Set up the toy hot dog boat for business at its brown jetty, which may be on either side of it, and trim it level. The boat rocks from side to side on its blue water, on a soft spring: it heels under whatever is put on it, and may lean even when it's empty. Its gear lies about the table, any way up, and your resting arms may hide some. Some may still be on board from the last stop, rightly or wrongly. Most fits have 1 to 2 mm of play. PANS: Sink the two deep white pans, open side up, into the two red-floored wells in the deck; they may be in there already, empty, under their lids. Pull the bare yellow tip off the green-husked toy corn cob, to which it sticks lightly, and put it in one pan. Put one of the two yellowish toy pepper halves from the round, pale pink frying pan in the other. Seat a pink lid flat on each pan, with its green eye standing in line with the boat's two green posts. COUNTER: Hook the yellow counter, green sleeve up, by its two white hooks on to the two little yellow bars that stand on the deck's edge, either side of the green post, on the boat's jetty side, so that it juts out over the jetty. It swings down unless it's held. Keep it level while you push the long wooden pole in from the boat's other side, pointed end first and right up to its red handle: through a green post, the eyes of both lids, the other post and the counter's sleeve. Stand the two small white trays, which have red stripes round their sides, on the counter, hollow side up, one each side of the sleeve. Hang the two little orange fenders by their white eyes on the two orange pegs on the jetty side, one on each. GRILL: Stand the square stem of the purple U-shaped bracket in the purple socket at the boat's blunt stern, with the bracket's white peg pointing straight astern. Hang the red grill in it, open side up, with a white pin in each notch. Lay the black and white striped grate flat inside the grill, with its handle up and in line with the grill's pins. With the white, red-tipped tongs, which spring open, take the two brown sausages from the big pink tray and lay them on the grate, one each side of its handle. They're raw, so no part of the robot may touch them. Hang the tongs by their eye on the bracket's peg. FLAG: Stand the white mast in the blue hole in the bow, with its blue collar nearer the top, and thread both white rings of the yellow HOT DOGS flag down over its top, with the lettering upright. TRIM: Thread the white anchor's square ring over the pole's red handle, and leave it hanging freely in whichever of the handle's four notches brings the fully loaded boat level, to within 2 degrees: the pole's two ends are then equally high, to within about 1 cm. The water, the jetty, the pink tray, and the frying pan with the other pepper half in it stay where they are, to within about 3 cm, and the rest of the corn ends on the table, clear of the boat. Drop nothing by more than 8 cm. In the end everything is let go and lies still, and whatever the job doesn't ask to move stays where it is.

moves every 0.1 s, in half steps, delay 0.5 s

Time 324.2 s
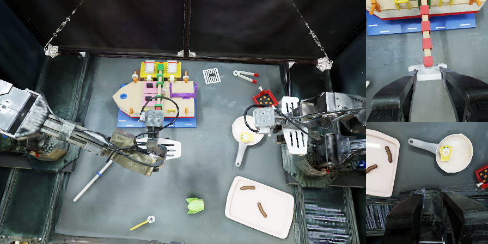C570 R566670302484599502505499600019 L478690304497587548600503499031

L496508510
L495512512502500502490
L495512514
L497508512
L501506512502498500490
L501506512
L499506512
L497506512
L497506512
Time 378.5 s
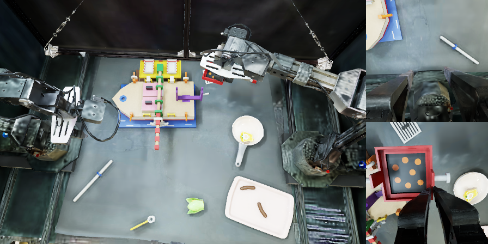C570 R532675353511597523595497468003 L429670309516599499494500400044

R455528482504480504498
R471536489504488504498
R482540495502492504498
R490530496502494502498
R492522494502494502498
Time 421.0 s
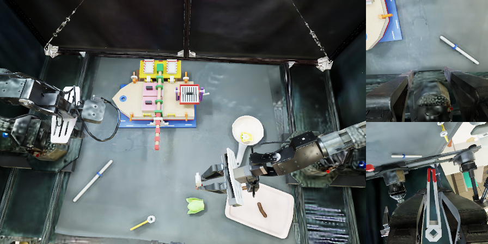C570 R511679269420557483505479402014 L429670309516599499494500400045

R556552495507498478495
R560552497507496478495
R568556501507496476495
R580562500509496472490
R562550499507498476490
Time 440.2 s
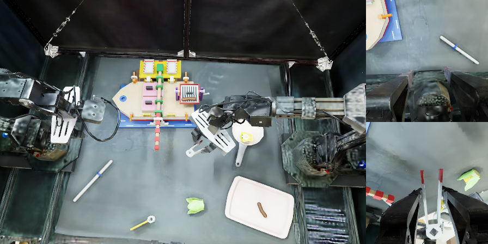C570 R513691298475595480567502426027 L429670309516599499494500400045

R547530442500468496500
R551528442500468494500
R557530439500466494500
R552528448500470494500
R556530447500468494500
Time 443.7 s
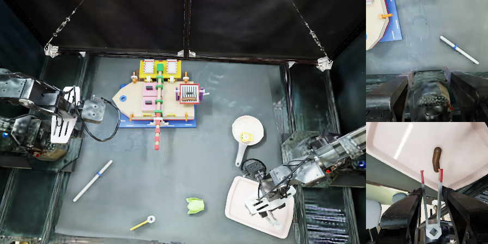C570 R566709250510594469592503538027 L429670309516599499494500400045

R508510502
R506504500
R502502500
hold
hold
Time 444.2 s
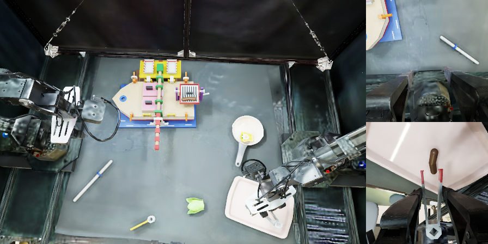C570 R567710250512594469592501539027 L429670309516599499494500400045

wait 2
R496508504498502500500
R494514508
R492516510498504500500
R492514508
R494514504
R496512504
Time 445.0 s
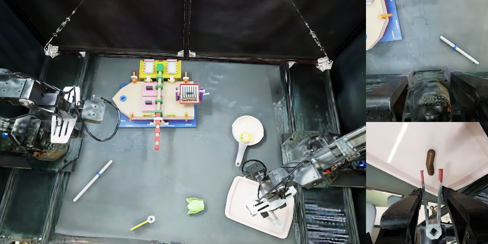C570 R568712250514594470592499540027 L429670309516599499494500400045

R498512502
R500512500
R502514498498500500500
R500510500
R500504500
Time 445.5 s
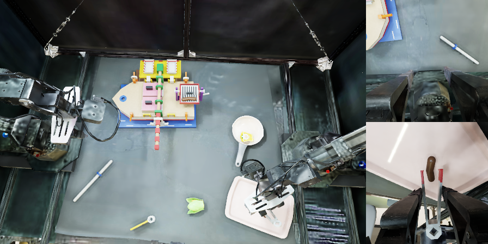C570 R568715251514594469592500540027 L429670309516599499494500400045

hold
hold
hold
R498500502500500500485
R498500502500500500485
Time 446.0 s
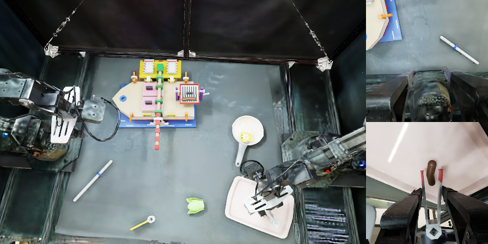C570 R568717251513594469592500540027 L429670309516599499494500400045

R498500502500500500492
R498500502500500500492
R500500500500500500492
hold
hold
hold
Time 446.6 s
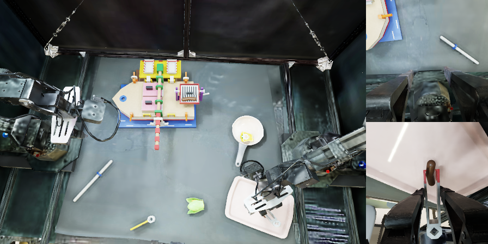C570 R568717251514594469592500540021 L429670309516599499494500400045

hold
R496474498
R492448496498500502490
R488428495498502506490
R486420497498502506490
R462424504498514506490
R437428513500526506490
R419446524500536506490
R413460528500540506490
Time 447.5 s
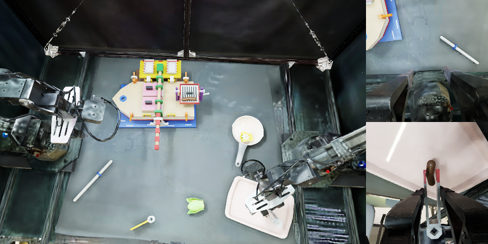C570 R569713251515594469592499540021 L429670309516599499494500400045

R431474521500530506490
R433478523502530506490
R427476529502532506490
R433478527500528506490
R433476533500530506490
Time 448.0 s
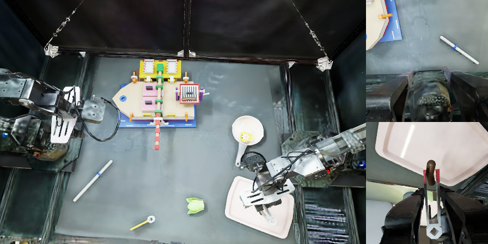C570 R559701254508594467597500524021 L429670309516599499494500400045

R430474537500534506490
R436476535500530506490
R436476541500530506490
R432472545500534506490
R438474543500530506490
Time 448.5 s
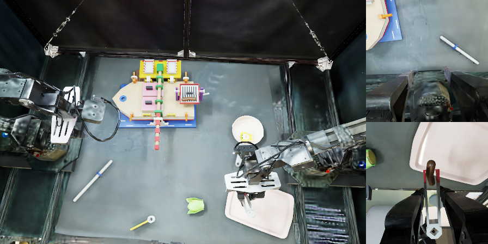C570 R546698260499595468600501501021 L429670309516599499494500400045

R440474547500530508490
R438474553500532508490
R444472549500530508490
R444472553500530508490
R445470559500532506490
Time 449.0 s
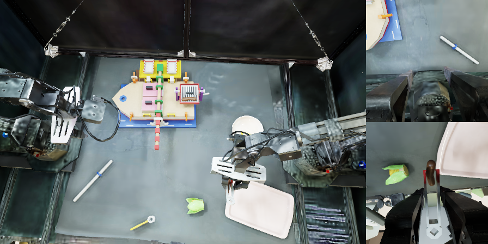C570 R534694269491595470597502477021 L429670309516599499494500400045

R447472557500530506490
R451470560498530506490
R451470564500532508490
R455470562500530508490
R457470564500530508490
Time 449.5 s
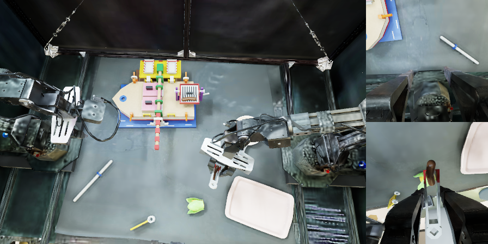C570 R524691280482595474589504455021 L429670309516599499494500400045

R455468570500532508490
R459468568500530508490
R461468572500530508490
R463466576500532510490
R467466574500532510490
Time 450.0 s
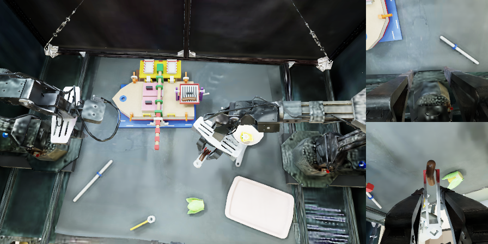C570 R515688294475594478576505436021 L429670309516599499494500400045

R469466575502532510490
R470466577502532508490
R474466577500530508490
R478464579500530510490
R482464583500530510490
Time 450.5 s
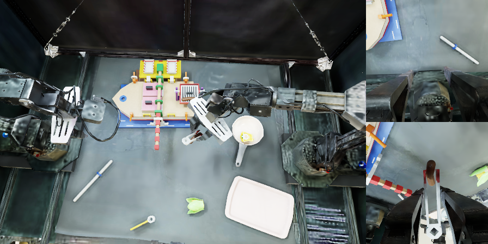C570 R508685309468594484559506419021 L429670309516599499494500400045

R482464581502530510490
R484464581502530510490
R486462583502532510490
R490462583502530510490
R494462586502530510490
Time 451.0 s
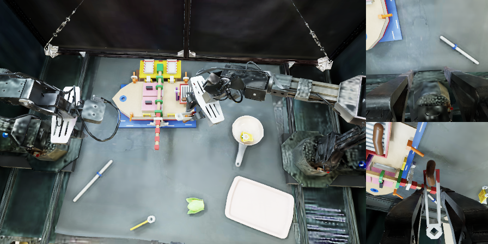C570 R505682325463593492538507408021 L429670309516599499494500400045

R496462586503530512490
R498462584502530510490
R497468556502520508490
R497492532502510506490
R497514516502506506490
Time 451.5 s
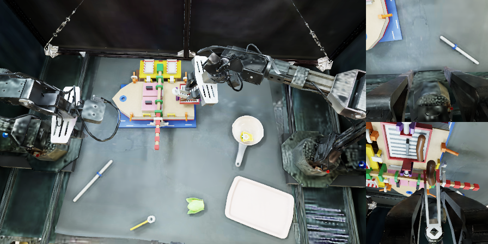C570 R503679343459591501515507401021 L429670309516599499494500400045

R499522512502506506490
R501524512502506504490
R500510508
R498508504
R498504502
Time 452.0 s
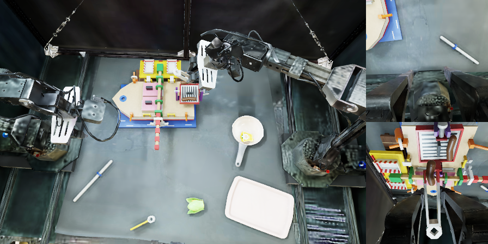C570 R504678355457590507500508400021 L429670309516599499494500400045

R498506502
R498502502
R498502502
R498502502
R498500502
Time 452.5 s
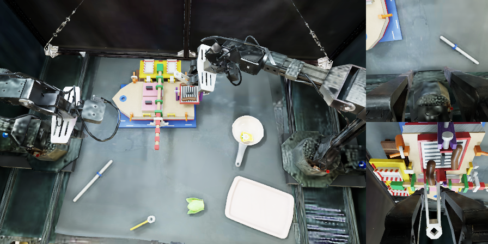C570 R504684357457590508497508400021 L429670309516599499494500400045

R498496502
R498492502
R498488502
R498488502
R498488502
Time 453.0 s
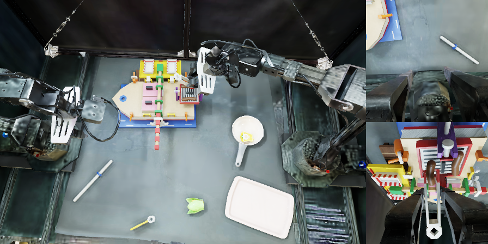C570 R504687357457590508497508400021 L429670309516599499494500400045

R496488502
R498488502
R498488502
R500492502
R500492502
R498492500
R500492500
R500494500
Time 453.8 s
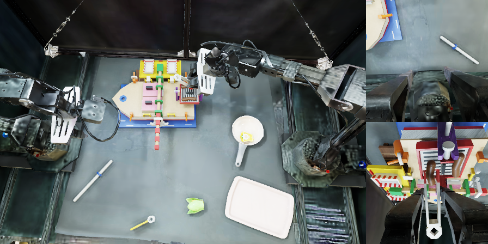C570 R504688357457590509497508400021 L429670309516599499494500400045

R500494500
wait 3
R500504500498500498490
R502510500
R504516500498502494490
R502514502
R500518500
R496520500
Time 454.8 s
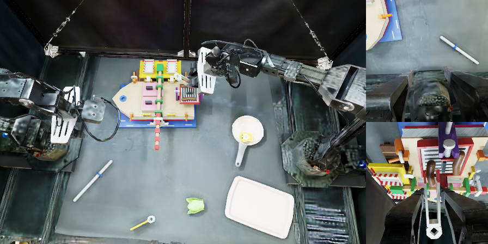C570 R504687357456589509497508400021 L429670309516599499494500400045

R496524500498500498490
R498524500
R498522498
R500522496
R500522496
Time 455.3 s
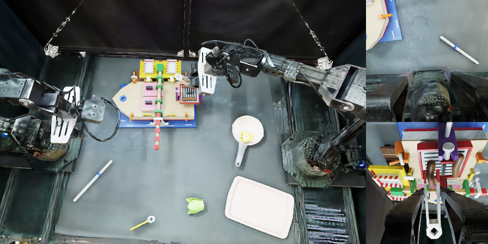C570 R505687357457590509497508400021 L429670309516599499494500400045

R500522496
R500522496
R502516498
R502512498
R500506498
hold
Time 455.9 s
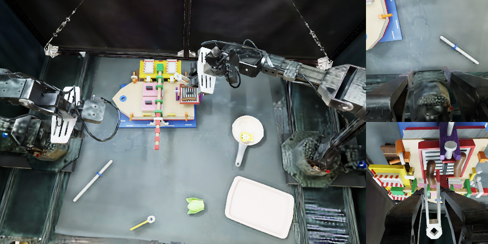C570 R504688357457590509496508400020 L429670309516599499494500400045

hold
hold
hold
R500500500500500500514
R500500498500498500506
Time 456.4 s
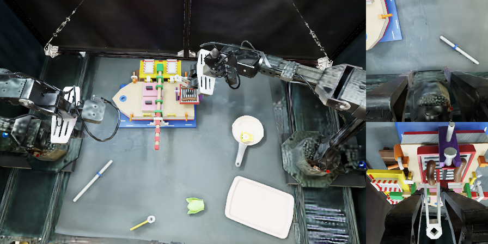C570 R505690357458590508496507400020 L429670309516599499494500400045

hold
hold
hold
hold
hold
R500486500
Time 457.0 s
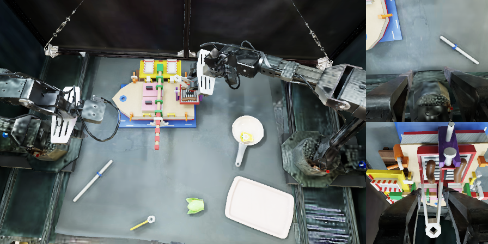C570 R504690357458590508496507400028 L429670309516599499494500400045

R500468500
R498446502
R496422504
R496432506504502506500
R496450504504502508500
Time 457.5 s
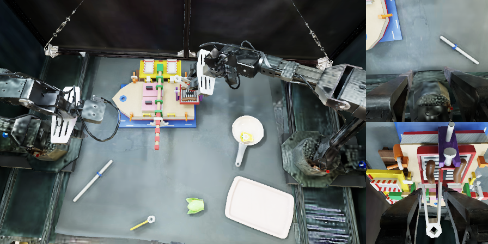C570 R505690357458591508497507400027 L429670309516599499494500400045

R496468506504502506500
R494472506504502506500
R494472506504502506500
R494472504502502506500
R496478504
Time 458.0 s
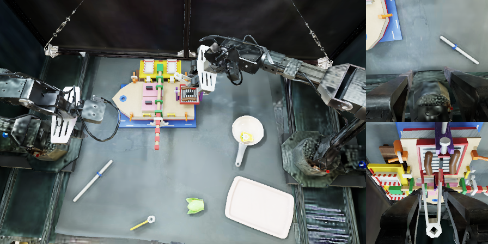C570 R505684356460591506498506400027 L429670309516599499494500400045

R498486502
R500494502
hold
hold
hold
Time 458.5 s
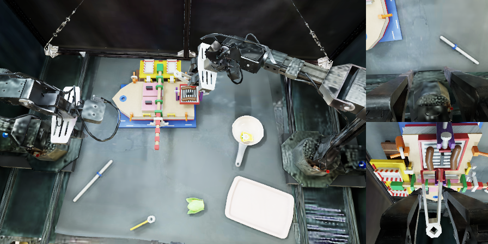C570 R505682357459591507498507400027 L429670309516599499494500400045

R528490505498500498481
R556482507494498496481
R556486509496498496490
R566508505494498496495
R574524499492496496495
R562524497492496496495
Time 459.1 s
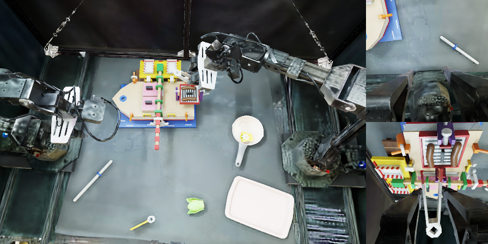C570 R505680357458590508497507400023 L429670309516599499494500400045

R562538497494498496490
R566550491494498498490
R564554491494498498490
R564562491494500498490
R561570487494500498490
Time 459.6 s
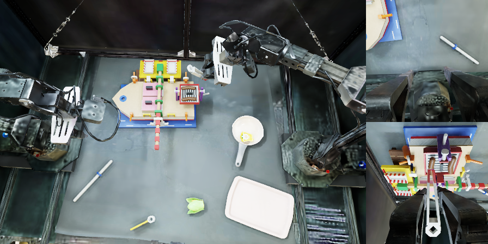C570 R517677358458591504499504400014 L429670309516599499494500400045

R563576483492500498490
R545558488494502498490
R539560488
R535568486
R535568484
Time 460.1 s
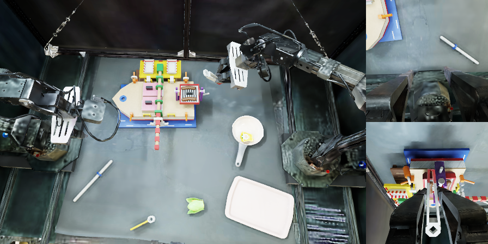C570 R530685357457590502501502400014 L429670309516599499494500400045

R533562486496502498490
R524544489
R510540490
R499540488
R499544488494500496490
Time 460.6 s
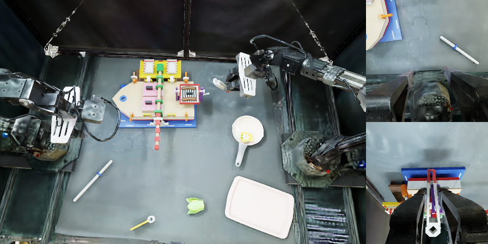C570 R538695355456590501500501400014 L429670309516599499494500400045

R497544484494498494490
R497544482494496494490
R499542482494496494490
R499540482494498494490
R501542482494498494490
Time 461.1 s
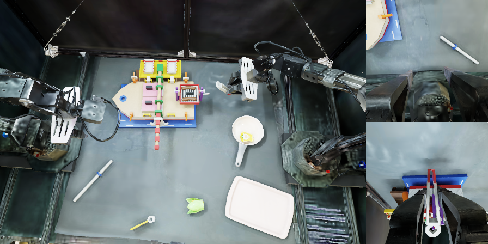C570 R540700356455589503498502400014 L429670309516599499494500400045

R501540480494498494490
R503536482494498494490
R505532482494498494490
R505528484494498494490
R507530484494496494490
